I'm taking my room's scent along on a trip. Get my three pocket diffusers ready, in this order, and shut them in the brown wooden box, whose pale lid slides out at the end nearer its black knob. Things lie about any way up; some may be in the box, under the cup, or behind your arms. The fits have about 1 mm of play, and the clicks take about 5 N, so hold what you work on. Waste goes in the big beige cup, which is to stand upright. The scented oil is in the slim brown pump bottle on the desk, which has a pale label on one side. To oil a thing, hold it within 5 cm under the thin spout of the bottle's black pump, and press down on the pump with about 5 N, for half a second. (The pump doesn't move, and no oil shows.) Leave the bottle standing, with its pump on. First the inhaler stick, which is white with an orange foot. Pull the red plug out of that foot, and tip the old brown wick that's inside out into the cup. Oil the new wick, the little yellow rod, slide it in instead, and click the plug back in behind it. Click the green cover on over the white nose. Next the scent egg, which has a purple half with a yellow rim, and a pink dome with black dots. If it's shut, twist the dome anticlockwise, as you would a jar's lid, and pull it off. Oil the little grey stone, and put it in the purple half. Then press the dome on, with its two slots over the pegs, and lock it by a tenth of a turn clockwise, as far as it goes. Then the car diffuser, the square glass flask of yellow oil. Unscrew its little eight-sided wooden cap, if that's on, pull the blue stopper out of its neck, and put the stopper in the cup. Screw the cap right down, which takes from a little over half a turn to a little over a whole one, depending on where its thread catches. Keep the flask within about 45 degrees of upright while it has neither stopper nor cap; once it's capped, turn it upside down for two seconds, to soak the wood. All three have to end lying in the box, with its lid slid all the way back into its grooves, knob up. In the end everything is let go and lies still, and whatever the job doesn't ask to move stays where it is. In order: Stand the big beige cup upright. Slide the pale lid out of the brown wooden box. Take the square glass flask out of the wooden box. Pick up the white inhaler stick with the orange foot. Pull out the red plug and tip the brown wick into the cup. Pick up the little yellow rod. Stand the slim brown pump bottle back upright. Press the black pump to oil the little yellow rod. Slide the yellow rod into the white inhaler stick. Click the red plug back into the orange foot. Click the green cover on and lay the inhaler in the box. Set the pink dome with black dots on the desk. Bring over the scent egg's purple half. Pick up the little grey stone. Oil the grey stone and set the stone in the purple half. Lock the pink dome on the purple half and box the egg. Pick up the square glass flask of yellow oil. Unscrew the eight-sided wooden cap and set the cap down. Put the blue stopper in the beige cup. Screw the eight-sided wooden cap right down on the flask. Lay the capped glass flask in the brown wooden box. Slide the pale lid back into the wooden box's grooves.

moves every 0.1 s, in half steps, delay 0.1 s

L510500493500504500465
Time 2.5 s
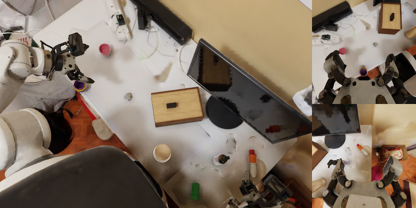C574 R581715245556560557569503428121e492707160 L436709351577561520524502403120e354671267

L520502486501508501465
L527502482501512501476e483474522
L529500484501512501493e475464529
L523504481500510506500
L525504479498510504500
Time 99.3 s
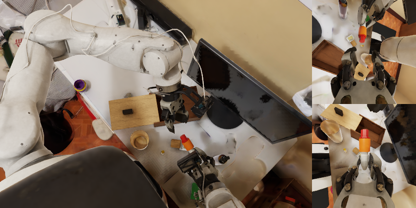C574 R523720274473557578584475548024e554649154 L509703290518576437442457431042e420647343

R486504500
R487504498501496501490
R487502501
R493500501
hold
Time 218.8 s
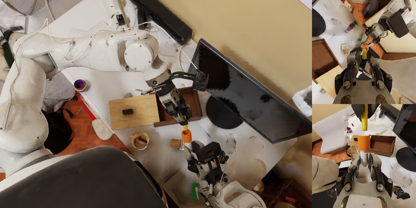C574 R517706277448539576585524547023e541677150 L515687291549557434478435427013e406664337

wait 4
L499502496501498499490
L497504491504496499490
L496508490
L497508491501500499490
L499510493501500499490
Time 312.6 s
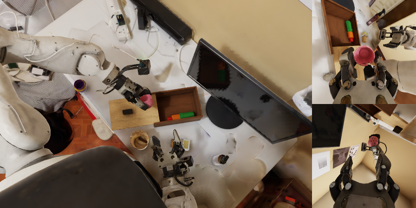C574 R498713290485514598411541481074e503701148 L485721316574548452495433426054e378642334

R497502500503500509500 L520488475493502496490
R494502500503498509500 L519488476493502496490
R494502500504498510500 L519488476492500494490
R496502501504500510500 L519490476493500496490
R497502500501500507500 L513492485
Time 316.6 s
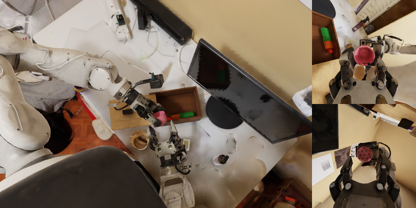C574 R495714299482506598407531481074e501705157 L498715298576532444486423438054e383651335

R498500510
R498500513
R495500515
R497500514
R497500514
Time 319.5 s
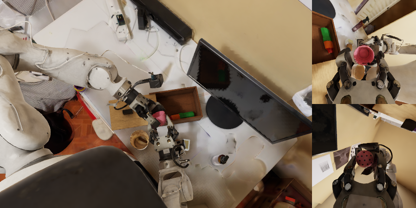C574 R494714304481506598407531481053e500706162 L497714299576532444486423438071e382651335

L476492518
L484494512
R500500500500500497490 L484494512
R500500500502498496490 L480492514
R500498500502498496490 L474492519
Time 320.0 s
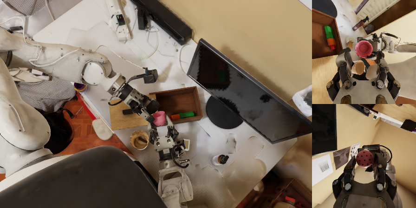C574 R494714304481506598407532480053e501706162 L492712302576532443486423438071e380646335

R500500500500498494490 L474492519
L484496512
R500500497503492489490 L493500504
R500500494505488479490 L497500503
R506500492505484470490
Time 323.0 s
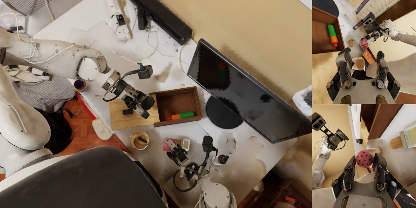C574 R502730281445538575524592470053e535687157 L488711305576532444486423438071e378642334

R506510483503488480490
R506510483505488479490
R506512480506486475490
R505510482505488479490
R505510482503488477490
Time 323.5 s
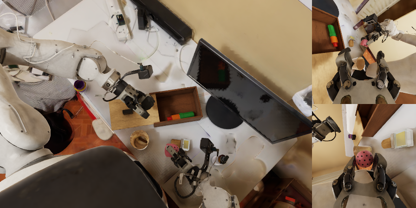C574 R504734277446547570547586479053e536685155 L488711305576532444486423438071e378642334

R506514480505486473490
R505510482505488479490
R505510482505488479490
R506514480505486473490
R505510485505488479490
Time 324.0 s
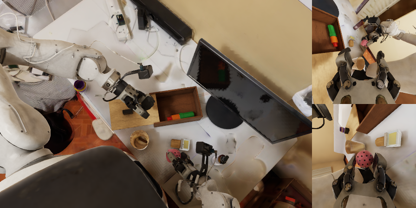C574 R507738271450556566567573489053e538682153 L488711305576532444486423438071e378642334

R505508485505488479490
R508512479505486473490
R505510482505488479490
R505510485505488479490
R507514482506486475490
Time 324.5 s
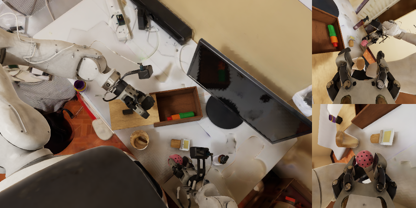C574 R509741267455563563582558500053e539679151 L488711305576532444486423438071e378642334

R503510483505488479490
R505512482503488480490
R506512480506486475490
R506510483505488479490e493498487
R502510482503488480490e493500487
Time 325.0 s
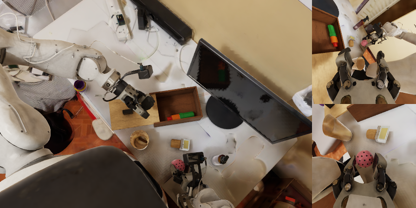C574 R512745262463570561592538512053e540677148 L488711305576532444486423438071e378642334

R506514480503486475490
R502512482505488479490
R500510483505488479490
R503512480505486476490
R502512482503488480490
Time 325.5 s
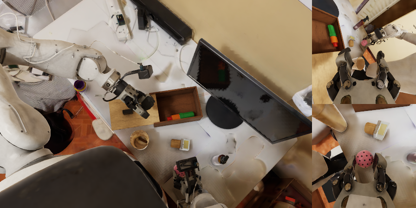C574 R514748258472575560596517524053e539676145 L488711305576532444486423438071e378642334

R500514483502490484490
R499514487503490486490
R499514487503492486490
R499512490503494489490
R497512494
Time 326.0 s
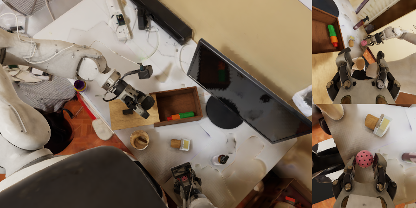C574 R516751255478577560595502532053e539674143 L488711305576532444486423438071e378642334

R497514497
R497516497
R496514498
R497512500
R497512500
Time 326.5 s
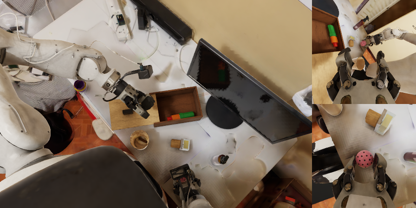C574 R516754254479577560595501533053e538675143 L488711305576532444486423438071e378642334

R497512500
R496512498500498500490
R497510500
R497506500
R497508500
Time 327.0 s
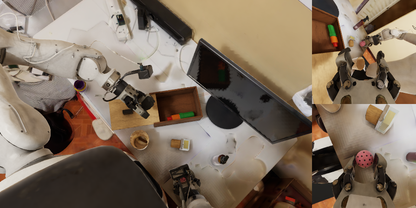C574 R516757254478577560594500533053e538676143 L488711305576532444486423438071e378642334

R496510501
R494512500
R497510500
R497512500
R497508500
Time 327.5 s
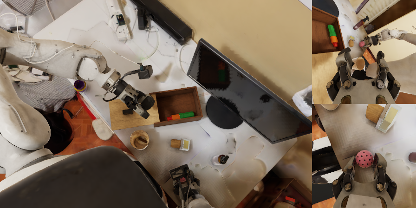C574 R516759254478577560594500533053e538677144 L488711305576532444486423438071e378642334

R496504498
R497504497
R497504497
R497504497
R497504497
R497504497
R497504497
R497504497
R497504497
R497504497
R497504497
R497504497
R497504497
R497504497499500499520 L490504504503500503507
R497504497499500499520 L479508509506502506507
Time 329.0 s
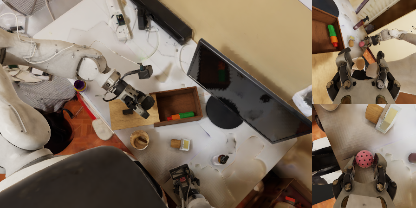C574 R516759254478576561594500533053e538677144 L488711306576532444487423438072e377642334

R497502497500500500517 L474510511507502507505
R500496503 L477508508506500506500
R503498503 L476510507507500504500
R503498503 L474512508508500506500
R503498503 L473512509507500507500
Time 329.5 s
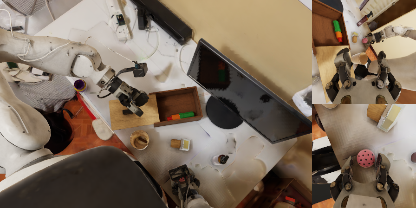C574 R515760254478577560594500534070e537677144 L482713309574539446490426433078e375637333

R501496501 L474510511507500507500
R500496503 L473510509507500507500
R500496503 L474510508507500507500
R500496503 L474512508507500507500
R500496503 L481508507504502504500
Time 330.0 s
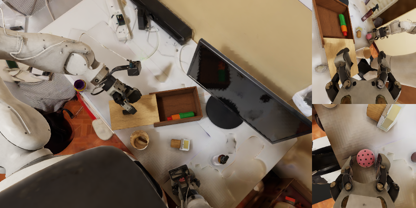C574 R515760253478577560594500533070e537677144 L476715312572547449494431428078e374632332

R500496503 L481508507504500504500
R500496503 L476510509508500506500
L471512511508500506500
L473510509507500507500
L473510509507500507500
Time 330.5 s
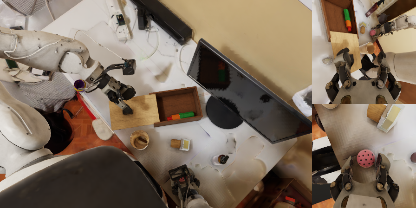C574 R515760254478577560594500534070e537677144 L470718315569553452497435424078e372628331

L474510511507502507500
L474512511507500507500
L481508507506500506500
R504494496 L480508505504500504500
R504488490 L476510507507500504500
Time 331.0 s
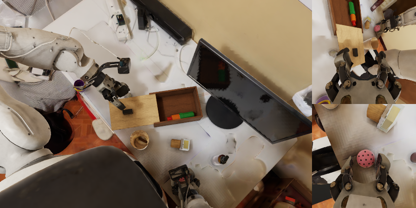C574 R515759254479577561594500533070e537677144 L465720318566560455501439420078e371623330

R503486489 L473512509508500506500
R503486489 L473510509507500507500
R504486490 L474510511507500507500
R506484489 L474510511507500507500
R503484489 L474510508507500507500
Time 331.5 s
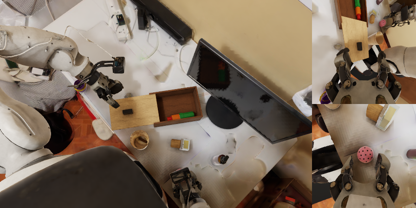C574 R516757251479577561594500533070e538674141 L459722321563566459503445417078e371620329

R503490492 L480508505504500504500
R503490492 L480508505504500504500
R503486489 L477510508507500504500
R503484489 L473510512508500506500
R503486489 L473510509507500507500e507480499
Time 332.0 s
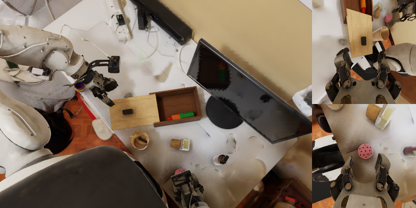C574 R517753248479577561594500533070e538671138 L453724324559571463506451413078e370616328

R506486489 L474510511507500507500e508480500
R506486489 L474510508507502507500
R504484490 L476510509508502506500
R502488493 L484508507506500503500
R502494496 L480508505504500504500
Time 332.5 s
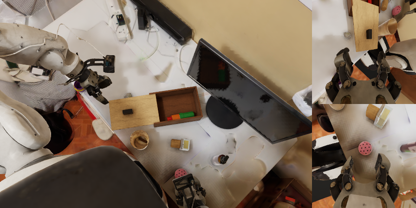C574 R518750246479577561594500533070e538668135 L447727327555577468508457410078e371613327

L476510509507500507500
L473510512507500507500
L474510508507500507500
L473510509507500507500
L474510508507500504500
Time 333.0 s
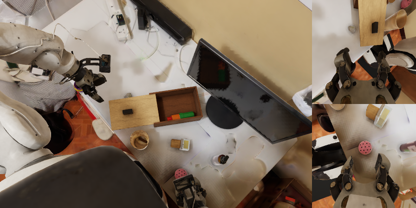C574 R518749245479577561594500533070e538667135 L441729330551582473510463408078e371610326

L474510511508500506500
L480508505506500506500
L480508505504500504500
L476510507506500506500
L471510511507500507500
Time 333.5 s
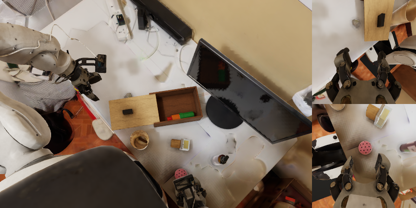C574 R518749245479577561594500533070e538667135 L435731333547585478512469406078e371608326

L473510512507500507500
L474510511507500507500
L474510511508500506500
L471510511508500506500
L480508505504500504500
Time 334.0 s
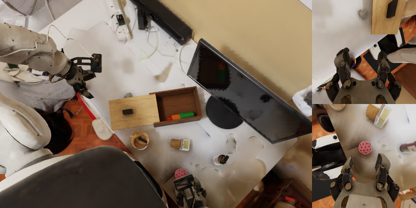C574 R518749245479577561594500533070e538667135 L428734337542589484513477404078e372607325

L482508504504500504500
L477510508506500506500
L471510511507500507500
L473510512508500506500
L473510512508500506500
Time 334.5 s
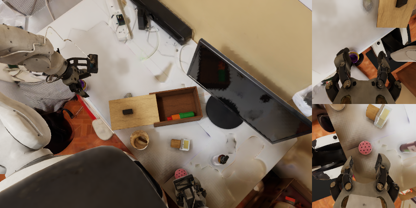C574 R518749245479577561594500533070e538667135 L423736339538592489514483402078e372606325

L473510512507500507500
L474510511507500507500
L479508509506500506500
L480508505504500504500
L480508508504500504500e510496504
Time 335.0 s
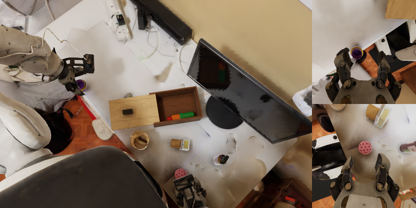C574 R518749245479577561594500533070e538667135 L418738342533594494515489402078e372605325

L480508508504500504500e510494504
L483506508504500504500
L487504507506500503500
L487504507506500503500
L487504504
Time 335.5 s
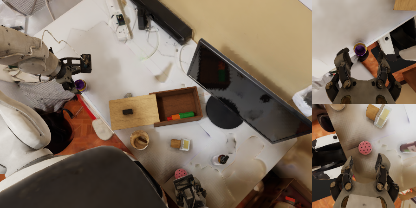C574 R518749245479577561594500533070e538667135 L413739344530595499515494401078e374604325

L490504501503500503500
L489504503
L490504501503500503500
L490504501
L490504501503502503500
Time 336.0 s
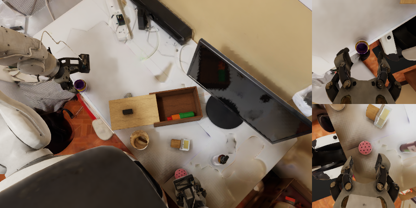C574 R518749245479577561594500533070e538667135 L411740345528596501515497401078e374604325

L490504501
L490504501
L489506503503500503500
L489506503
L492504500503500503500
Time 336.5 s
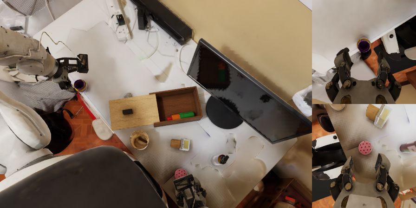C574 R518749245479577561594500533070e538667135 L409741347526596504515500401078e374604325

L494504500
L497504497
L497504497
L499502496
L499502496
L499502496
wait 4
